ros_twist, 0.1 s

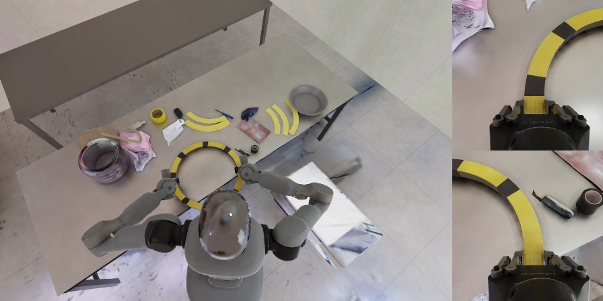R 481 -57 29, 46 12 -88, 25 -97 0, 35. L 375 348 29, 46 13 -88, 26 -97 0, 35. Camera -115 -12 1431, 45 3 -89, 6 -100 0

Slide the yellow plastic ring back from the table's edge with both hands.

right_twist: {linear: {x: 0.100, y: 0.104, z: 0.001}, angular: {x: 0.00, y: 0.00, z: 0.00}}
right_gripper: {position: 0.000}
left_twist: {linear: {x: 0.099, y: 0.110, z: -0.004}, angular: {x: 0.00, y: 0.00, z: 0.00}}
left_gripper: {position: 0.000}
